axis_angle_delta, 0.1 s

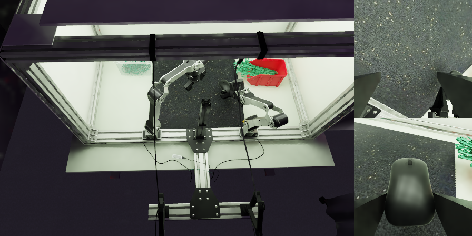R 277 -189 96, 69 24 -68, 33 -94 0, 63. L 253 24 201, 13 -14 -98, 68 -70 19, 87. Camera -579 154 1389, 46 -1 -89, -2 -100 0

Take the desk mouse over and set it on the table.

right position: 0.7 -1.5 -3.3; rotation: -0.12 0.38 -0.92 4.0; gripper: 2.3
left position: 0.0 0.0 0.0; gripper: 8.8
